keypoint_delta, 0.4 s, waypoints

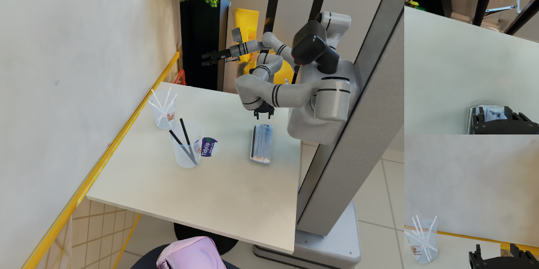R 11 765 1283, -95 30 0, 0 1 100, 64. L 279 879 985, 12 98 16, 99 -12 -5, 47. Camera 963, 0 71 70, 100 0 0

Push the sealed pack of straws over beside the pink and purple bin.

L518537522510498499502502501
